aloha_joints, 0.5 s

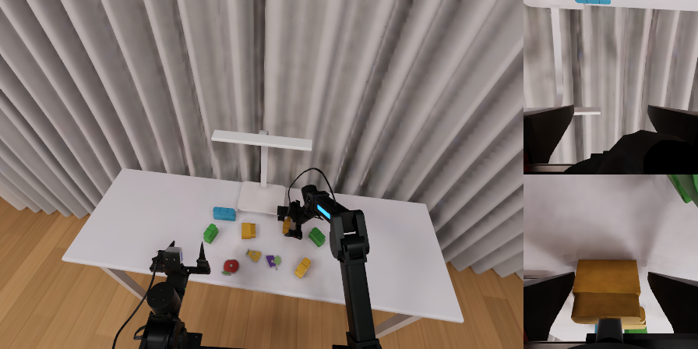R joints 11 146 106 -42 -27 -74, 469 -65 17, 2 49 -87, -100 3 -1, 80. L joints 0 3 1 -1 0 -1, 247 257 253, 100 1 -7, -1 100 -2, 84. Camera -80 12 983, 65 4 -76, 7 -100 1
[-0.001, 0.054, 0.016, -0.023, -0.007, -0.009, 1.00, 0.195, 2.555, 1.857, -0.736, -0.479, -1.298, 0.95]

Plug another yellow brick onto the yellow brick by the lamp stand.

[-0.030, 0.138, 0.080, -0.064, -0.020, 0.028, 1.00, 0.195, 2.518, 1.854, -0.757, -0.488, -1.291, 0.95]
